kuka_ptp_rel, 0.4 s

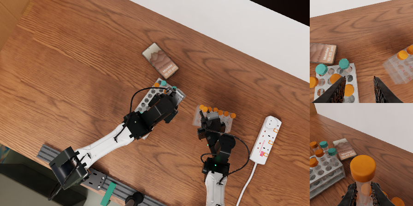R joints 10 92 43 28 -30 -13, 419 -92 180, 71 62 -32, 67 -74 4, 15. L joints -32 92 69 -18 -9 -9, 410 34 208, 72 -23 -65, -31 -95 0, 32. Camera 159 -11 1470, 16 8 -98, 44 -90 0

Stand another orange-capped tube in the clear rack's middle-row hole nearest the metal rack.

R: PTP_REL {A1 -0.05, A2 -0.04, A3 0.17, A4 -0.43, A5 -0.01, A6 -0.22}
R: GRIP(9.5)
L: PTP_REL {A1 -0.62, A2 2.60, A3 -3.22, A4 4.44, A5 -2.60, A6 -2.20}
L: GRIP(32.2)
